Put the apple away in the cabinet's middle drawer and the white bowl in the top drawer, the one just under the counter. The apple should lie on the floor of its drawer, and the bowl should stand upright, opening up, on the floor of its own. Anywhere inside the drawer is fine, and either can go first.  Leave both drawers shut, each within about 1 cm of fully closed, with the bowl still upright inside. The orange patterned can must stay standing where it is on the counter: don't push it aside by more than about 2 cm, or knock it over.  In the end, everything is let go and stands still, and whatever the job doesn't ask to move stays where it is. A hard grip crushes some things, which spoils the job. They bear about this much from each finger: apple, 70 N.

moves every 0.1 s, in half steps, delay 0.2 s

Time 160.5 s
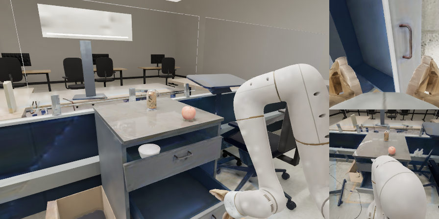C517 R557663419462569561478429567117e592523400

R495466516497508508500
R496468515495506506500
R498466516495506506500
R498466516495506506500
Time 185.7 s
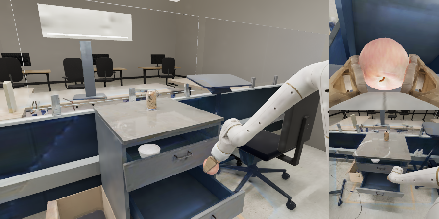C517 R560646466472591531575500566077e635515408

R502536497
R502538497
R502538497e489518521
R505534496e491516521
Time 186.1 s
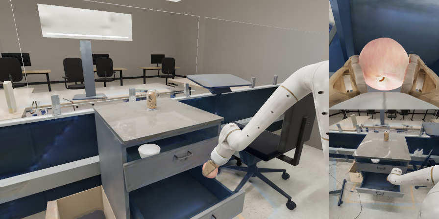C517 R559652466472591531575500567077e632517410

R507534500
R504536501
R503538500
R503536500
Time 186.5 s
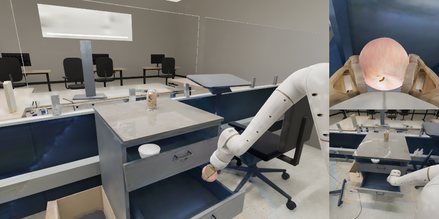C517 R559657466472591531575500567077e629520414

R504532498
R503534500
R502534501
R503536502
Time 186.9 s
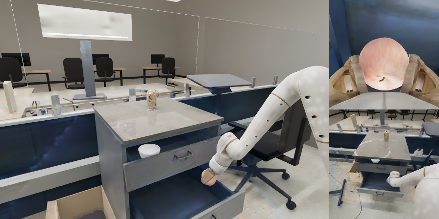C517 R558663466472591531575500567077e626523417

R502536504
R503534502
R502534504
R502534507
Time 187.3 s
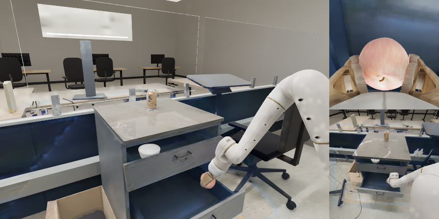C517 R558669467472591531574500567077e624527421

R502536507
R504536505
R504534505
R502532507
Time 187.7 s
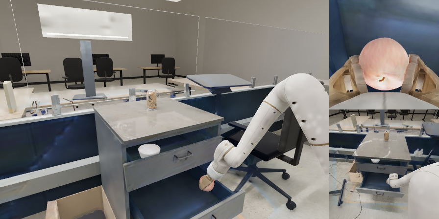C517 R557674468472591531574500567077e621531424

R501534508
R500534507
R502536507
R502532507
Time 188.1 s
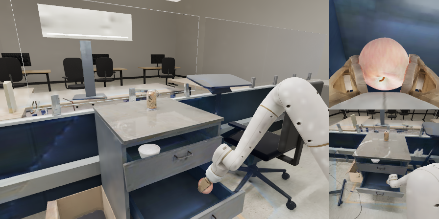C517 R556680470472591531574500567077e619535428

R502532507
R500534507
R501536508
R502536507
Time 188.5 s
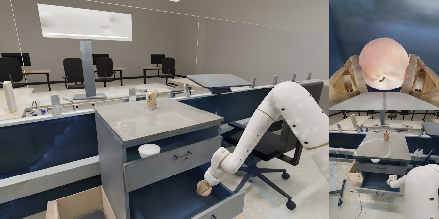C517 R555685471472591531574500567077e617539431

R502532507
R502532507
R502530507
R504530505
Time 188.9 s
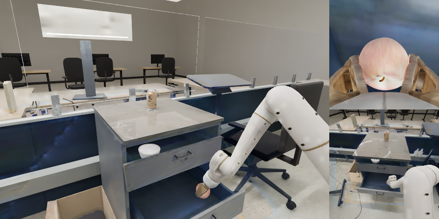C517 R554691473472591531574500567077e615544434

R502526504
R504524505
R504522505
R504522505
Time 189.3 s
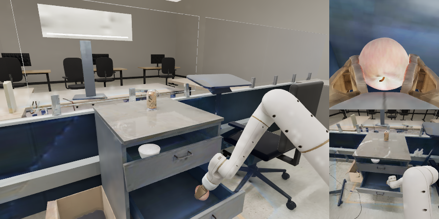C517 R553695474472591531574500567077e614548436

R505520504
R506518502
R507518500
R506516499
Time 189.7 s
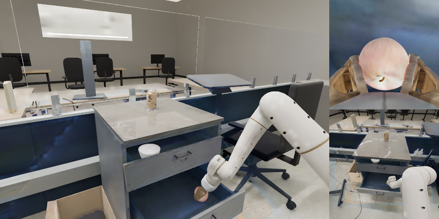C517 R552698475472591531574500567077e613551438

R506516499
R504514501
R504516501
R504516501
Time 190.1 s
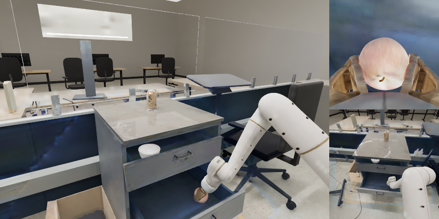C517 R552700475472591531574500567077e612553439

R506516499
R506514499
R507514500
R506516502
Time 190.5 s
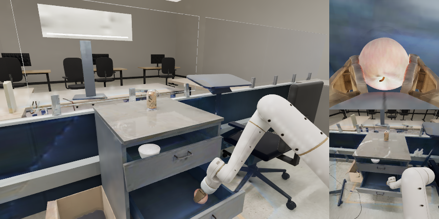C517 R552702475472591531574500567077e612554440

R504516501
R506510499498502499525
R506506499498500499525
R506504499498500499518e509506504
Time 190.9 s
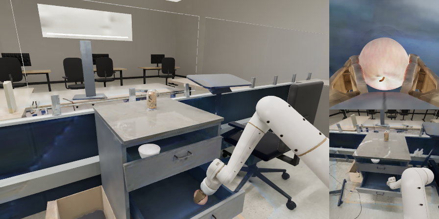C517 R552704476472591531575500567080e612556441

R506504499e509506504
R507506498
R504506498
R504504498
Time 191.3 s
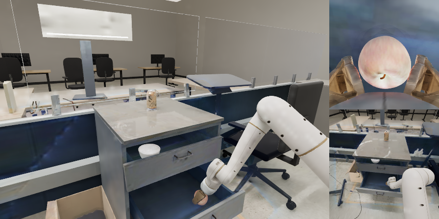C517 R552704476472591530575501566101e613556441

hold
hold
hold
hold
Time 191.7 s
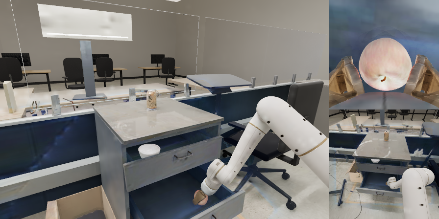C517 R553705476473591530575500566101e613556441

hold
R502488497
R505478494
R505468494
R506466492
R505472494
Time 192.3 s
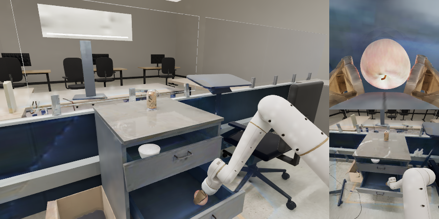C517 R554703475473592529575500566101e614555440

R505472496
R506470495
R505466494503500502500
R504466491
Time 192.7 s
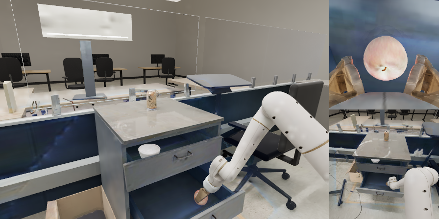C517 R555698473473592530575500566101e616550438

R506468492
R506466495
R505466494
R504466491502500501500
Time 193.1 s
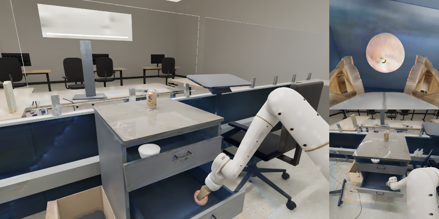C517 R557692471473591531575500566101e619546436

R499478494
R501478496503502502500
R506474492
R507468490503502502500
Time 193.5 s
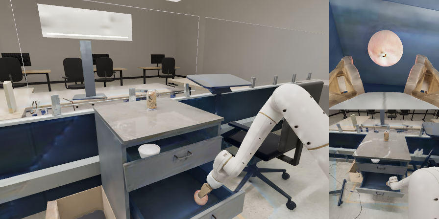C517 R558688470473591531575500566101e622542433

R506466492
R506468492505502504500
R506468492505502504500e531482486
R509468489
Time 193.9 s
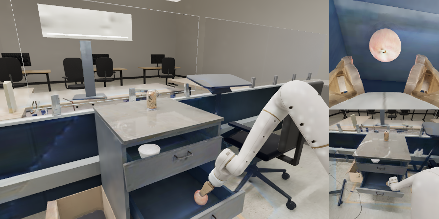C517 R560683468472590533576500564101e625538431

R509468492503502502500
R505478496
R506482492503500502460
R509480484503502502460
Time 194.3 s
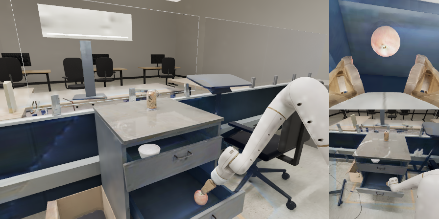C517 R561678466471589536577500563101e630535428

R512478481503502502460
R512478481505502504460
R512478481505502504460
R511480483503500502460
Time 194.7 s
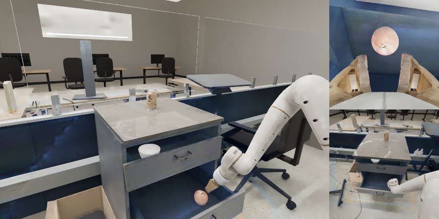C517 R563675463471588538578499562048e633533426

R512484481503500502476
R514488478503502502494
R514492475503502502500
R514492475503502502500
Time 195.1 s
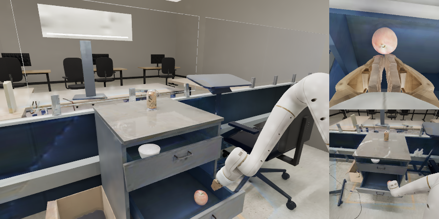C517 R566672459470587540579499562000e637531424

R513494477
R513494477503502502500
R511494476
R513496473503500502500
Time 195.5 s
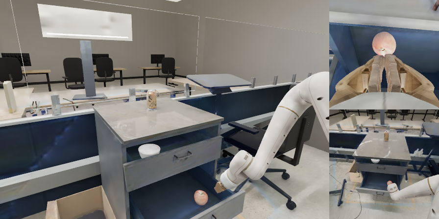C517 R568671454469586542580499560000e639531422

R514496475506500502500
R514498475
R512498474502502501500
R512496474503502502500
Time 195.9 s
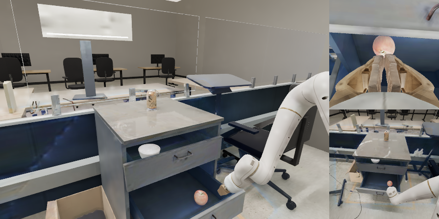C517 R571671449469584544580499559000e641531422

R512496474
R515498474503500502500
R513496477503502502500
R512500474503502502500
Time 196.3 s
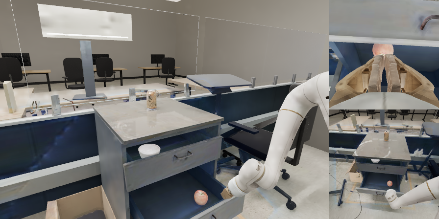C517 R574671444468583546581499558000e641531421

R512502474
R515506471503500502500
R513504473503502502500
R513506473
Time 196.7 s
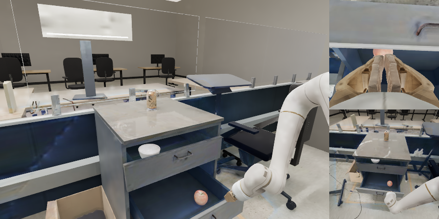C517 R576671439468581549582499557000e642532421

R509514479502502504500
R508522483505502504500
R507530480503502502500
R506530479
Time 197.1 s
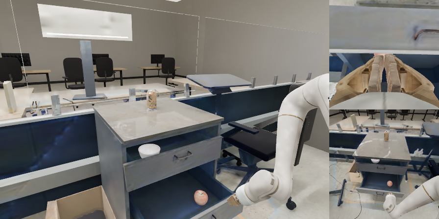C517 R579672435467579552583499555000e640535423

R503526482500500503500
R500526490
R498530496502500501500
R497532500502502501500
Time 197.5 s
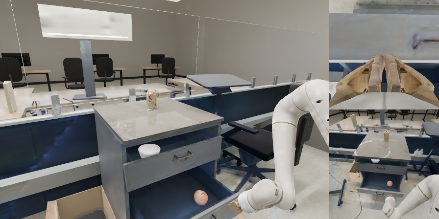C517 R579677432466577554584500554000e636542430

R496534499502502501500
R497532500
R494530505502502501500
R490524513
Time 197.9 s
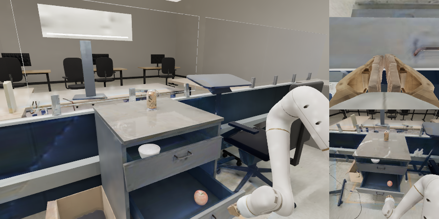C517 R579682432465576555584500554000e631550435

R489524514
R489522517502500501500
R487514520
R487508523
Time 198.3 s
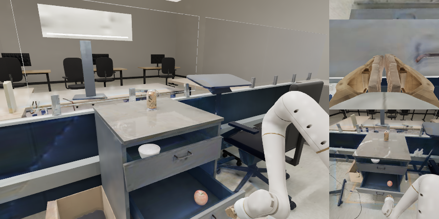C517 R577687435465574557585500553000e628556439

R486502522
R486498522
R485496523
R482494529
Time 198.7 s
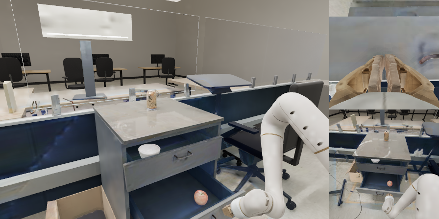C517 R574689439465575556585500553000e626557440

R480494533
R486494525
R486494525
R483496525
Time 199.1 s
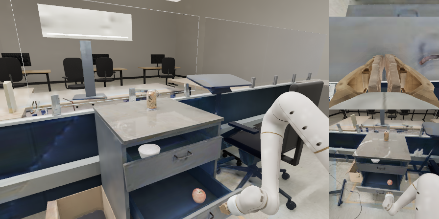C517 R572689443465575556585500553000e627556440

R478492531503502502500
R478492531
R481494528
R482494527503498502500
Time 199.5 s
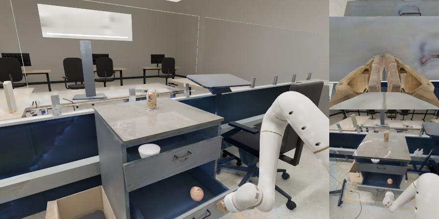C517 R569689447465574557585500552000e626555440

R481494528
R480494530503500502500
R478496531
R481496528504500501500
